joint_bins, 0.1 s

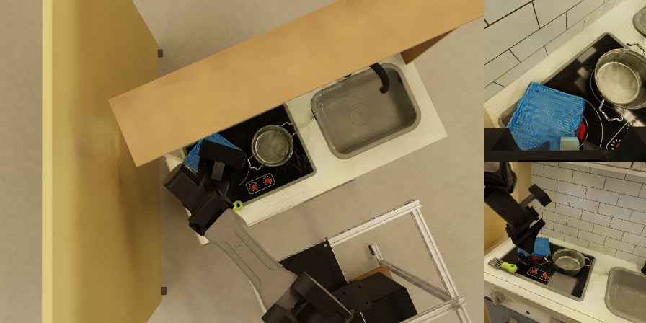R joints 23 112 74 -34 33 59, 392 103 33, 45 -40 -80, -65 -76 1, 45. Camera 346 70 1032, 5 -2 -100, -40 -92 0

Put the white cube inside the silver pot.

128 128 128 128 128 128 146
